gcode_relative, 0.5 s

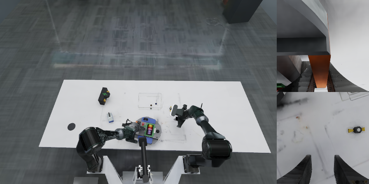R 283 -239 98, 24 25 -94, 92 -38 14, 30. L 240 49 55, 51 -15 -85, 21 98 -4, 13. Camera -110 8 1059, 53 2 -85, 1 -100 -2

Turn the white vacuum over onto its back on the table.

T1 G91 G1 X-12.8 Y45.1 Z23.0 A14.3 B5.7 C8.0 S30.3
T2 G91 G1 X0.0 Y-1.6 Z-20.4 A-0.4 B0.1 C-0.5 S0.0
